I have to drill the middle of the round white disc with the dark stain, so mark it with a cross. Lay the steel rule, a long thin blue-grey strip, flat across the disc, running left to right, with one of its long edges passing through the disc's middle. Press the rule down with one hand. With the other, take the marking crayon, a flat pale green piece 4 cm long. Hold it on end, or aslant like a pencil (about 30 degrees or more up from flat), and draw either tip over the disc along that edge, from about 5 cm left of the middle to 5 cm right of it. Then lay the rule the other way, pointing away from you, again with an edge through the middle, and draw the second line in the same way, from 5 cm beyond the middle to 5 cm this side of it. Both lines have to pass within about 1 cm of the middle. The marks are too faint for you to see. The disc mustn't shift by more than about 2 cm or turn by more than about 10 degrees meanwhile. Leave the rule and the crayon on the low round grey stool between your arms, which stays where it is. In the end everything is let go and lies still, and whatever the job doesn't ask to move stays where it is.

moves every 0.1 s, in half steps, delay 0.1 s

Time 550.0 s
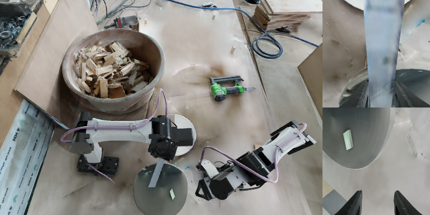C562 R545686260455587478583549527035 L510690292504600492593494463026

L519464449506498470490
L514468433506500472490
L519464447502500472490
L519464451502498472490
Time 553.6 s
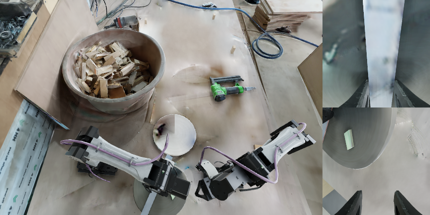C562 R545686259455587478582550527035 L504700267498600501590502457026

L498494500
L498496498
hold
hold
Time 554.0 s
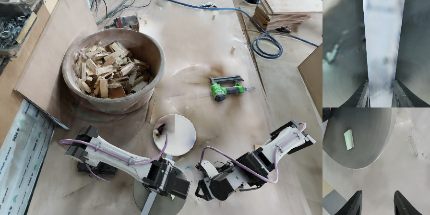C562 R545686259455587478582550527035 L504700267499600501590502457026

hold
L498502498498500500517
L498504498498500500517
L498504498498500500516
L498506498
L498484498
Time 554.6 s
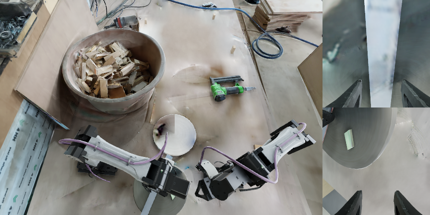C562 R545686259455587478582550527035 L504699267499600501590501457042

L496458498
L476436508493500486500
L453426515488500473500
L433442522486500467500
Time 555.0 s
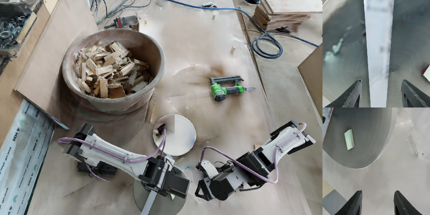C562 R545686259455587478582550527035 L503693268504600499590496457042

L443460520486500467500
L465484512488500473500
L490504501493500484500
L498506498493500486500
